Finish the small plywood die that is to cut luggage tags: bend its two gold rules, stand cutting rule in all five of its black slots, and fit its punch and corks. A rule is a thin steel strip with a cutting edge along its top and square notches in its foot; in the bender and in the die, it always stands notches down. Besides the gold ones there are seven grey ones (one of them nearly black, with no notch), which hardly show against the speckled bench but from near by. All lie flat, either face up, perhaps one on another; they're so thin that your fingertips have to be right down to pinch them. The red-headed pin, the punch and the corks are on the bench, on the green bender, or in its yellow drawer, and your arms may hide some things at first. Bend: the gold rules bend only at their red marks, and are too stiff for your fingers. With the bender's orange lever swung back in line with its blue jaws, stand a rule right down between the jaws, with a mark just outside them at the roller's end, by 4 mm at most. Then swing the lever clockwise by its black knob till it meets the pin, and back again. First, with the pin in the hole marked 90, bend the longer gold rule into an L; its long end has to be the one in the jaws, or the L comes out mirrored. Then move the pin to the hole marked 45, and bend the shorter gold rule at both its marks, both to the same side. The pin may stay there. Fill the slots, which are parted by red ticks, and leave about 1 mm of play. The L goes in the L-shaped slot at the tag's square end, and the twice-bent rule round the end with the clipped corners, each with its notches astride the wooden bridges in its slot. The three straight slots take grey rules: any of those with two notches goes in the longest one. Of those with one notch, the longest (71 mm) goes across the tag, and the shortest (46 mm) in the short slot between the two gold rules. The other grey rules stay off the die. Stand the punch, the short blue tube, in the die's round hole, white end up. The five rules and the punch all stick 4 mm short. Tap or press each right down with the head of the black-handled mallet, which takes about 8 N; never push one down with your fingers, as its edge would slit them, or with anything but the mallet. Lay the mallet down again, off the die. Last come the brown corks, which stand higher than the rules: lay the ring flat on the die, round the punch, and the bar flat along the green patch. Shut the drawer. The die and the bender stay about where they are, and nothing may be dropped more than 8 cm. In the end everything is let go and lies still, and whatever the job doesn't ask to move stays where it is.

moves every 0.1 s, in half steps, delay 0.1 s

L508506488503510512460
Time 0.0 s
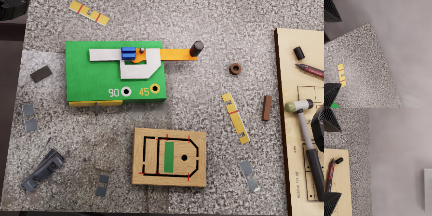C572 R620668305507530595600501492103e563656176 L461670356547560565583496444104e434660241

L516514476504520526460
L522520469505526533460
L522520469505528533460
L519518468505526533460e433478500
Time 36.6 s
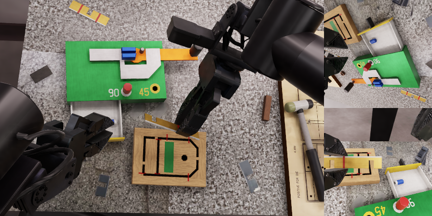C572 R543693291467575443510563577024e592598263 L506680289550576542514445582015e412615293

R475486497488536492490e508514492 L531508487514538503500e518442534
R471488492489536494490 L532504498518538501500
R471488492489536494490 L531506496518538501500
R474486494487536495490 L527508493519538503500
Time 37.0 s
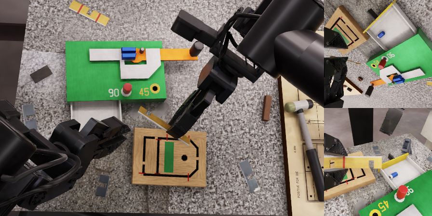C572 R538691290457573447534568565023e593599262 L513682287560571535535436569015e415606298

R474486494486536493490 L527508497517536504500
R474488495488536492490 L529510503517534504500e554432532
R483492501494522496490 L516506508512520502500e541454522
R494496502498506501490 L515504515507508501500
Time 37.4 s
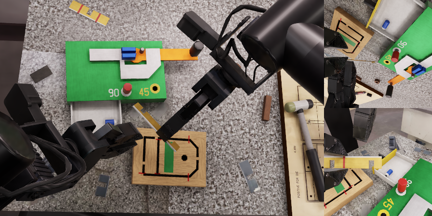C572 R534689288449571452552570549023e594601261 L519683286567569527550431552015e422595304

R497498503 L515504515
L518504512
L515504511
L514504507
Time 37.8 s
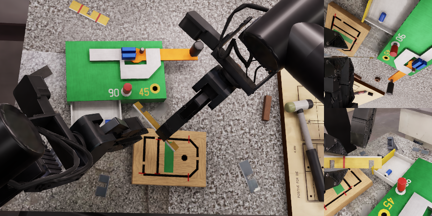C572 R534688288448571452552571548023e594602261 L522684289567569528552430549015e425593305

L511504506500502500500
L511504506e515490505
L511504511
L509502507
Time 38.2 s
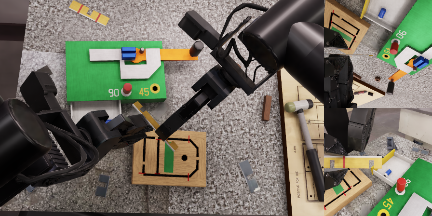C572 R533688288448571452552571548023e594602261 L524685290568569527552430549015e427592306

Re501488502 L503502503
Re501488502
R505502502
hold
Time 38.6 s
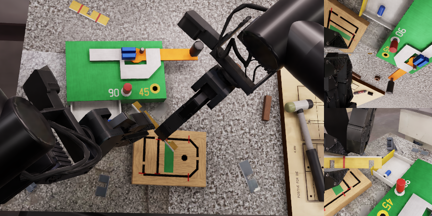C572 R533688288447570452552571548024e594601261 L525685291568569527552430549015e428592306

hold
hold
L503504503
L507506506
L507508506
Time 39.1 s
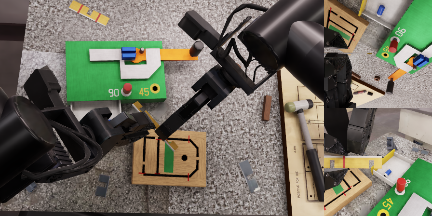C572 R533689288448570452552571548024e594600261 L525686291568569527552430549015e428592306

L507510506
L507510506
L503508503
L502504499501500502485
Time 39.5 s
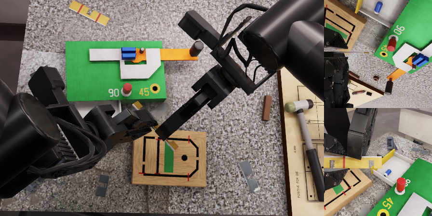C572 R533689288448571452552571548024e594600261 L526687293568569527552430549015e429592306

L501502497501500502485
L501500497500500500491
hold
hold
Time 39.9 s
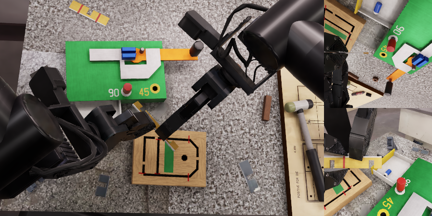C572 R533689288448571452552571548024e594600261 L527688293567569528552430548002e430592306

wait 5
R500500500500500500514
R500500500500500500511
R500500500500500500509
hold
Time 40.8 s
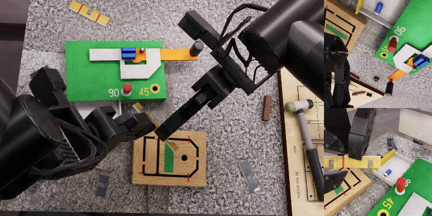C572 R533689288448571452552571548032e594600261 L527688292567569527552430549002e430593306

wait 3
R503498501
R506496504
R517480515 L494500522489488505499
R528468525 L488502544478476509499
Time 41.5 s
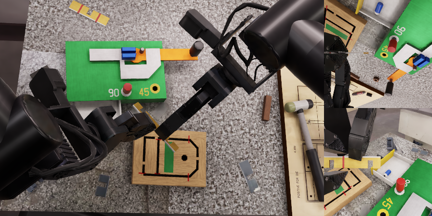C572 R534687289447570452552571547034e594599261 L526688293566570527552431551002e429592306

R535458533 L488498559478470509499
R538454534 L488496559477470507499
R524472522 L489498557475470508499
R510492509 L489500557476468510499
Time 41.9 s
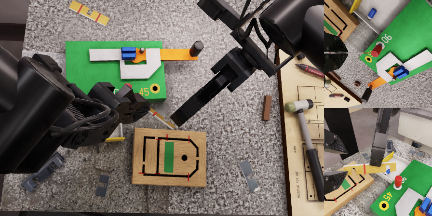C572 R540679295447570452552571548034e594594262 L523689302555579525545446571002e425591305

L491498556478470509499
L490500554475470508499
L489500557475470508499
L487500557476470510499
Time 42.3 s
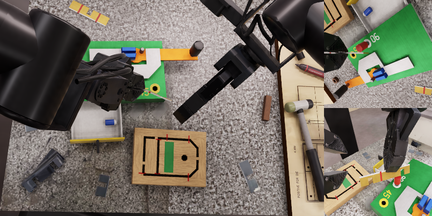C572 R541679295447571452552571548034e594593263 L520689312544587521531464588002e425590305

L488500555476470510499
L491498556476470510499
L490498554476470510499
L491498551478472509499
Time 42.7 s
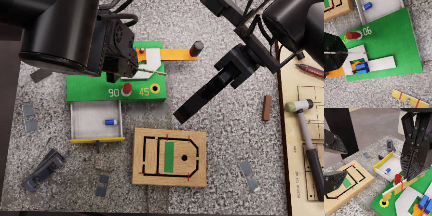C572 R541679295448571452552571548034e594593263 L517690323533594512512483598002e429589306

L497498534487484505499
L496502528489486505499
L495506524485484506499
L494504528487484505499
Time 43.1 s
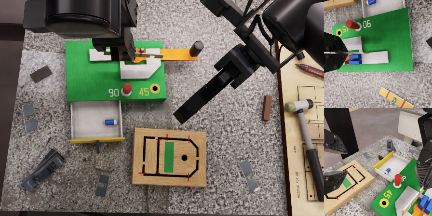C572 R541679295448571452552571548034e594593263 L515690330528596505499495600002e433588307

L499502513493492503499
L500508504496496502499
L501514497
L499516498
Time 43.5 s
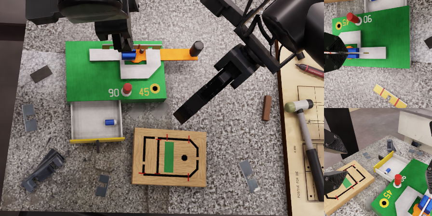C572 R541679295448571452552571548034e594593263 L515691333526597503493499600002e436589308

L499516498
L499516498498498501498
L501516497
L501512497
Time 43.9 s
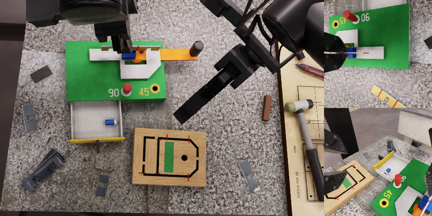C572 R541679295448571452552571548034e594593263 L514693334525597502492500600002e437590308

L501506497
L501504497
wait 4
L499504498
L499506498
L497506499
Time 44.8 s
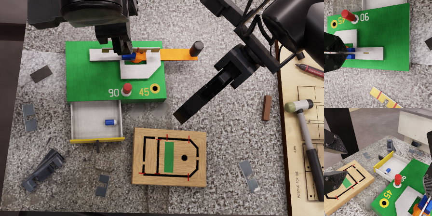C572 R541679295448571452552571548034e594593263 L515695333525597502492500600002e437591308

L498504501
L500504500
hold
L499504498
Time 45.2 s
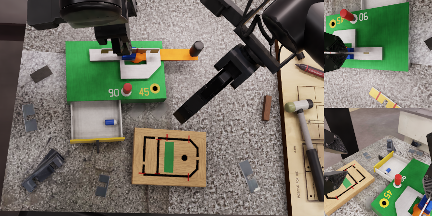C572 R541679295448571452552571548034e594593263 L514696333525597502492500600002e438591308

L499506498
L499506498
L499504498
hold
hold
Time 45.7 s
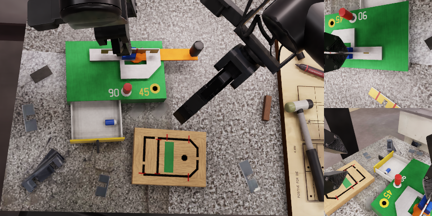C572 R541679295448571452552571548034e594593262 L514697334525597502492500600002e438592308

hold
R507502527516498496508 L501504497
R516504554531494492508 L501508497
R517498569537492491506 L501510497
R517498569537492491500 L501510497
R517498567537492491500 L501506497
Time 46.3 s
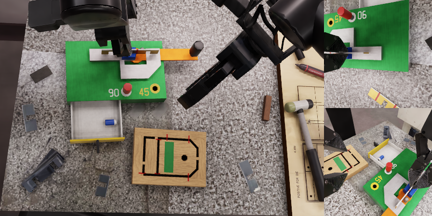C572 R544680306454582466553556563041e596591261 L514698334525597502492500600002e438592308

R517498567537492491500
R515498567536490492500 L499500498498500501514
R517498567536490492500 L499500498498500501514
R517500567537492491500e518512486 L499500498500500500512
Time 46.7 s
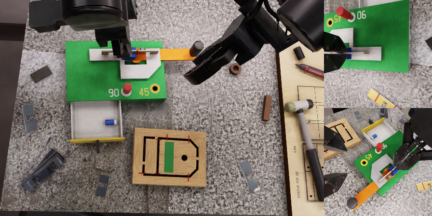C572 R547681320462591487551533579041e599590260 L515698333525597501492501600007e438593308

R517498562534494493500e519516483 L498500501500500500505
R503500533519496499500
R505502528516496498500
R508504536520496496500
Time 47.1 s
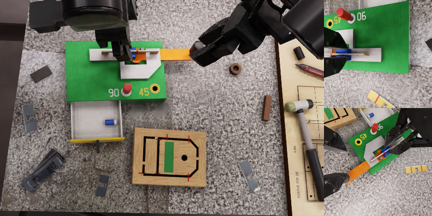C572 R550681330467594504549513586041e602592257 L515698333525597501493501600015e438593308

R509504533517496495500
R507504523514496497500
R503508512508498499500
R503516503
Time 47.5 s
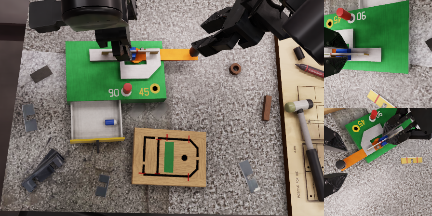C572 R552681336469594514546502589041e603593256 L515698333525597501492501600015e438593308

R501518502
R502516504
R499514503
R499514503502500499500
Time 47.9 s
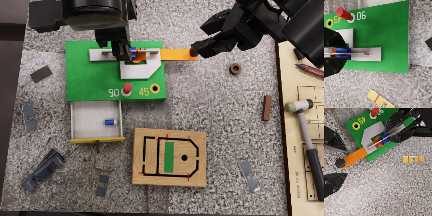C572 R552684337469594515546502589041e603594256 L514698333525597501492501600015e438593308

R502514504
R500508500
hold
hold
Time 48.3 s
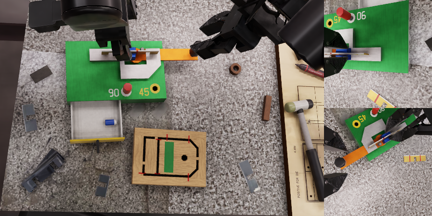C572 R552686337469594515546501589041e602595256 L514698333525597501492501600015e438593308

hold
R498516501
R497532499
R498542496
R499542498
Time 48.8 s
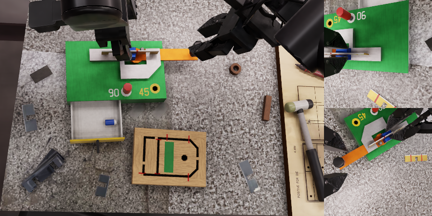C572 R552689337469594516546500589041e602597256 L514698333525597501492501600015e438593308

R499526498500500500468
R499510498500500500468
R501500502502500499476
R501500502502500499487
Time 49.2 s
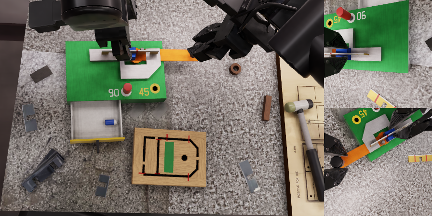C572 R552694337469594516546500589023e601599256 L514698333525597501492501600015e438593308

R500500500500500500487
R500500500500500500487
hold
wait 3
R497506473
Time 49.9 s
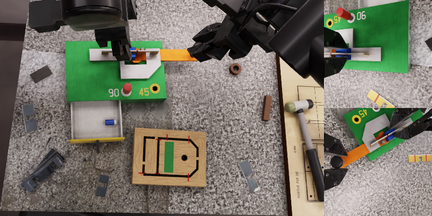C572 R552694337469594516546500589023e602599256 L514698333525597501492501600015e438593308

R496514443
R488514425
R480512415
R483512438494498502490
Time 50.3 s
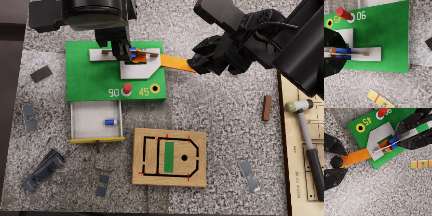C572 R551694329470594519547497588024e607600251 L514698333525597501492501600015e438593308

R475512439494498502490e514522477
R466512428e515526474
R471512440494498502490
R464510444494498502490
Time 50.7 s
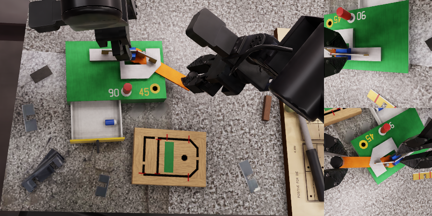C572 R548694319471594519547497588023e611602246 L514698333525597501492501600015e438593308

R451508434494500502490
R460508445494498502490
R452508451494496502490
R441506446494498502490
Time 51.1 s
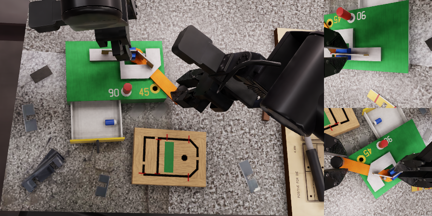C572 R542694312471594519548497588023e611604245 L514698333525597501492501600015e438593308

R449506454494496502490
R443504461495496504490
R435504462495498504490
R438504465495496504490
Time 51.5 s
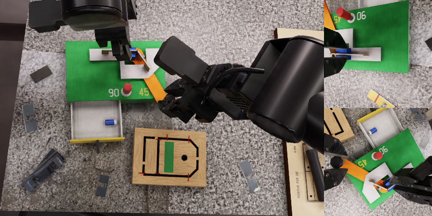C572 R535694306472594519548497588023e609607246 L514698333525597501492501600015e438593308

R446502475495496504490
R451502481
R449502482
R455502486
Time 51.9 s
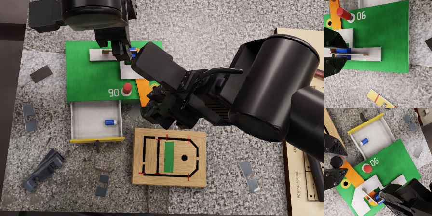C572 R526694303471594517547498588023e605610249 L514698333525597501492501600015e438593308

R467502488
R472500490
R472500490
R470500491
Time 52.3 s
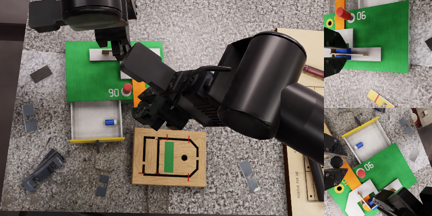C572 R522694303471594517547499588023e602612251 L514698333525597501492501600015e438593308

R470500491
R471500492e488492513
R473500492e489488515
R482500492
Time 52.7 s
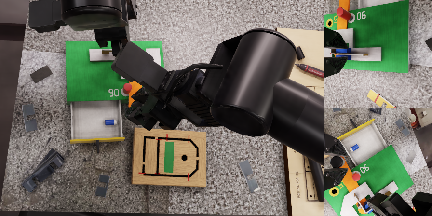C572 R519694303471594517547499588023e600612252 L514698333525597501492501600015e438593308

R484500492
R484500492
R484500492
R484500492
R484500492
R484500492
R484500492
R484500492
R484500492
R484500492
R484500492
R484500492
R514500497
R542498502
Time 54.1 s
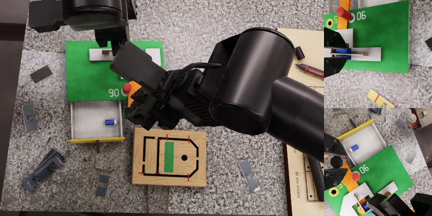C572 R519694303470594517547499588023e601610253 L514698333525597501492501600015e438593308

R558498504
R564498515
R567498522
R562498524
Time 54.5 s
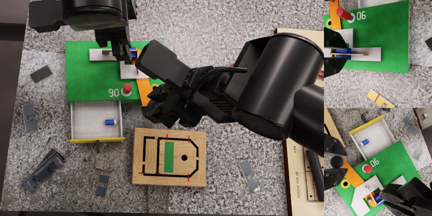C572 R529694304469594515546501589023e607606249 L514698333525597501492501600015e438593308

R559498534
R561498544
R557498544
R547498552
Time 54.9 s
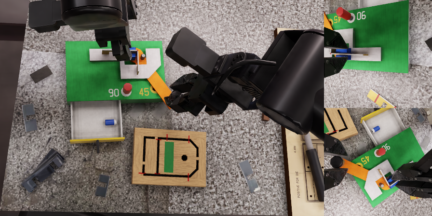C572 R541694310469594515546501589023e610602246 L514698333525597501492501600015e438593308

R544498560
R538498556e489502511
R526498558e482506518
R521498563
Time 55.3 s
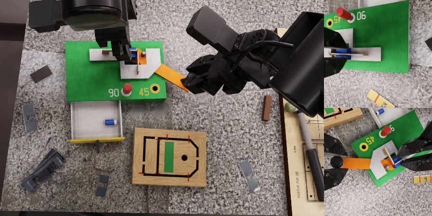C572 R549694321469594515546501589023e609601248 L514698333525597501492501600015e438593308

R518500560
R508498536
R501498530
R500498532
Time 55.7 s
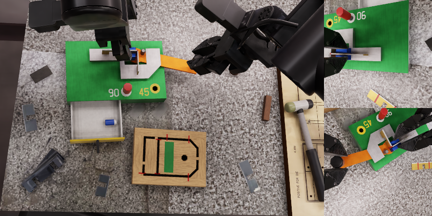C572 R552694330469594516546500589023e605601252 L514698333525597501492501600015e438593308

R500498530
R497498525
R498498522
R497498519
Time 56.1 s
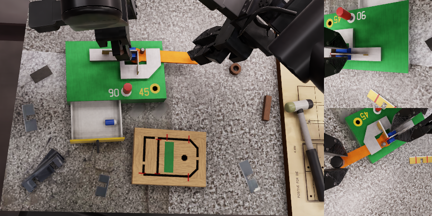C572 R552694335469594516547500589023e602601255 L514698333525597501492501600015e438593308

R498500516
R498500516
R499498518
R498498512
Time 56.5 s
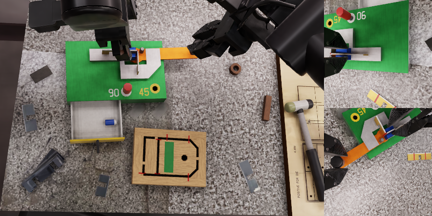C572 R552694339469594516546500589023e600601257 L514698333525597501492501600015e438593308

R500500506
R499498503
hold
hold
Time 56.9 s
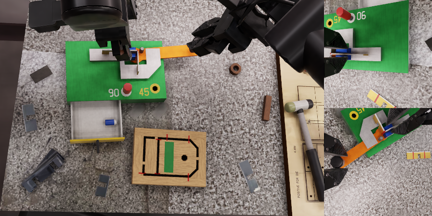C572 R552694340469594516546500589023e599601258 L514698333525597501492501600015e438593308

R501498502500500500518 L500500500500500500485
R501498502500500500518 L500500500500500500485
R501500502500500500515 L500500500500500500491
R500500500500500500506
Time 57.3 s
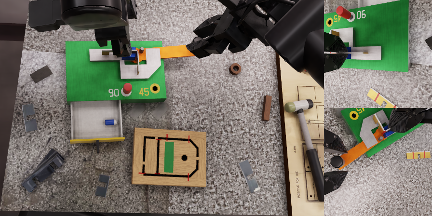C572 R552694340469594516546500589036e599601258 L514698334525597502492500600002e438593308

hold
hold
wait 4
R500470500 L502482499
R500440500 L502464499
